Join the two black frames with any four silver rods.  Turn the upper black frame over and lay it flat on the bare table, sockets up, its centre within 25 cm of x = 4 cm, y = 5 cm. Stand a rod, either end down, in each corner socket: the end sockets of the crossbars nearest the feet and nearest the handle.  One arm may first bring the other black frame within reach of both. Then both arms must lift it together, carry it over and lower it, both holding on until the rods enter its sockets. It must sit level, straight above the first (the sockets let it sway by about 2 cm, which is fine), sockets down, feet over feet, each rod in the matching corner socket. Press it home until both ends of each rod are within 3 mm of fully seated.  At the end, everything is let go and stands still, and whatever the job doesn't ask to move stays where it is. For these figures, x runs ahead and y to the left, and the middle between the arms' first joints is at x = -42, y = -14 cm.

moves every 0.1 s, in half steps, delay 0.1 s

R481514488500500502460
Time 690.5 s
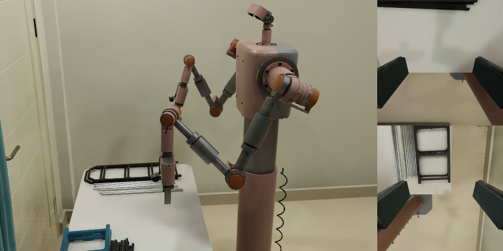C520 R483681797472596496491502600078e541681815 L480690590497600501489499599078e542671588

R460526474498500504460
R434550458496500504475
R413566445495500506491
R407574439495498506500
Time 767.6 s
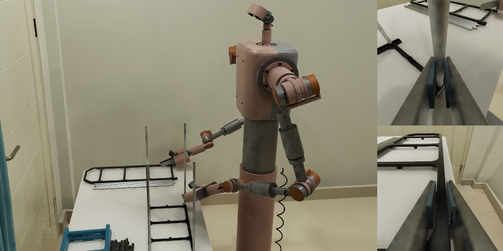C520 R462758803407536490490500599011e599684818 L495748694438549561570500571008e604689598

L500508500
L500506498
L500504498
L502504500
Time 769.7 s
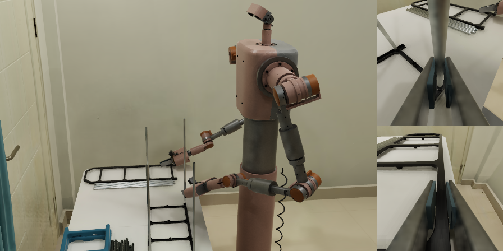C520 R462758803407536490490500599011e599684818 L495742693439550561570500571008e603688596

hold
hold
L500502500
L500506498
L500510498
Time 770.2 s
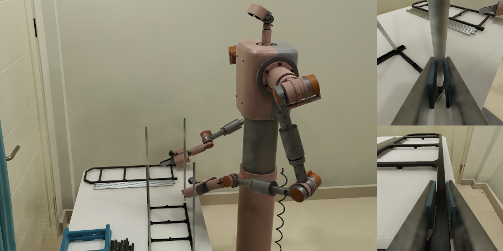C520 R462758803407536490490500599011e599684818 L495742694438550561570500571008e603688596

L500514498
L500512500
L500508500
L500504500
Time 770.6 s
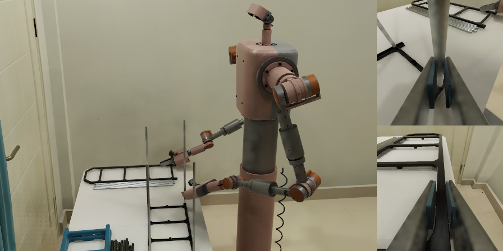C520 R462758803407536490490500599011e599684818 L495744693438550561570500571008e603688596

hold
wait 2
L502504500
L502508500
L502510498
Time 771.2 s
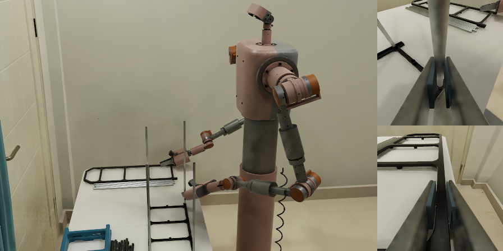C520 R462758803407536490490500599011e599684818 L495745693438550561570500571008e604688596

L500512498
L500512500
L500512500
L500510502
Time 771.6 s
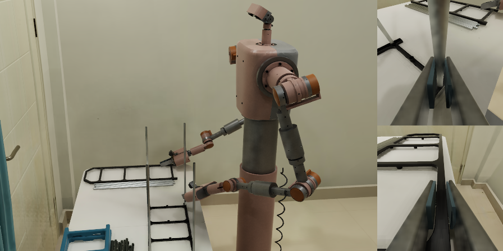C520 R462758803407536490490500599011e599684818 L496747693438550561570500571008e604689597

L498510502
L498508500
L500508498
L502508498
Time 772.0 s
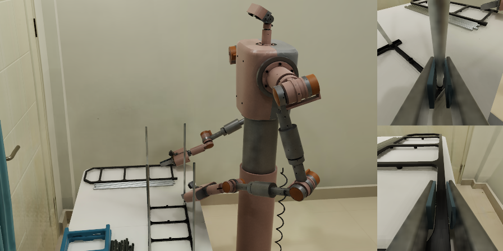C520 R462758803407536490490500599011e599684818 L495748694438549562570500571008e603689598

L500506500
L500504498
L502504498
L502504498
L502504498
hold
L500498500
L500496500
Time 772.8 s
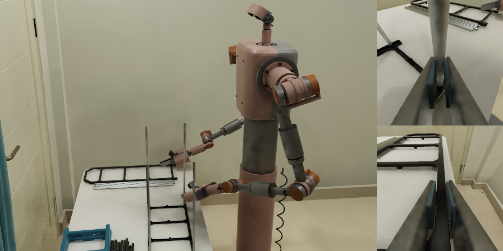C520 R462758803407536490490500599011e599684818 L495748694438549562570500571008e603689598

L502488500
L502478500
L500466500
L498454502
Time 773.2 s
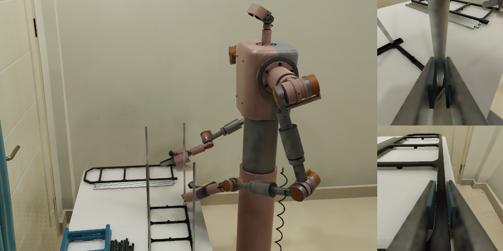C520 R462758803407536490490500599011e599684818 L495747693438550560570500571008e604689597

L498464502
L498478504
L500494502
L500502502
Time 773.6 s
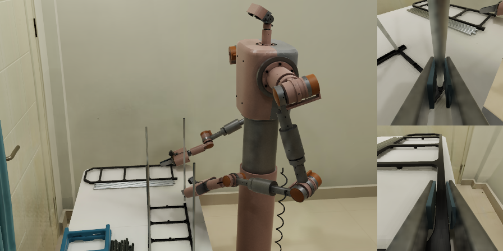C520 R462758803407536490490500599011e599684818 L495742693438550561570500571008e604688596

hold
hold
L498496502
L498496502
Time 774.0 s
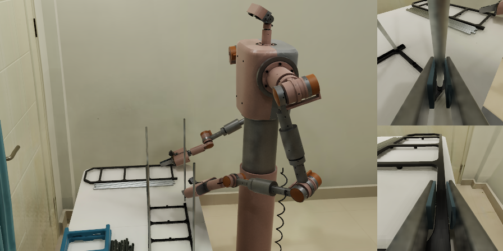C520 R462758803407536490490500599011e599684818 L495742693438550561570500571008e604688596

hold
hold
L500502498
L500506498
L500510498
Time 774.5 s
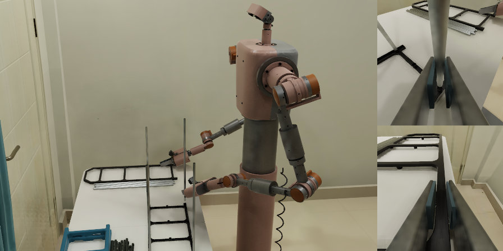C520 R462758803407536490490500599011e599684818 L495742693438550561570500571008e604688596

L500514498
L500512498
L500508500
hold
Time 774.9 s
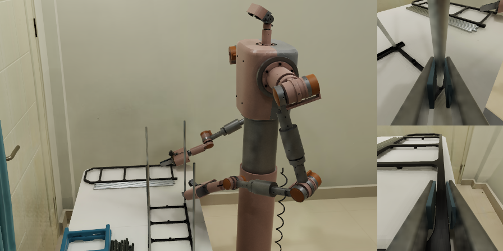C520 R462758803407536490490500599011e599684818 L496745693438550561570500571008e604688596

hold
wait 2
L500504500
L500506500
L502510500
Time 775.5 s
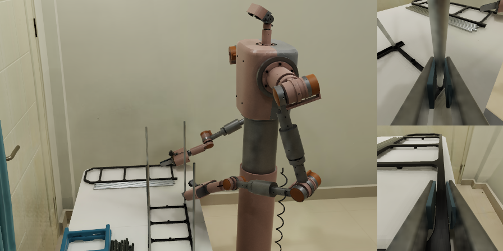C520 R462758803407536490490500599011e599684818 L496745693438550561570500571008e604688596

L500512500
L500512500
L500510500
L500510500
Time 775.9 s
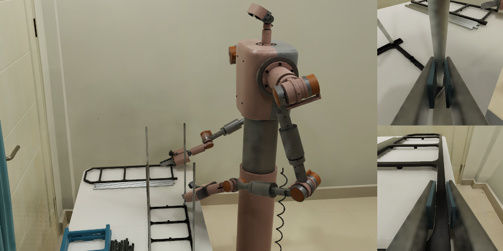C520 R462758803407536490490500599011e599684818 L496747693438550561570500571008e604689597

L500512502
L500510502
L500506500
hold
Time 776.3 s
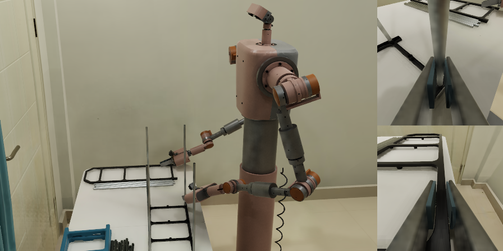C520 R462758803407536490490500599011e599684818 L496749693439550561570500571008e604689598

hold
hold
hold
R500488500 L500500500500500500523
R500478500 L500500498500500500523
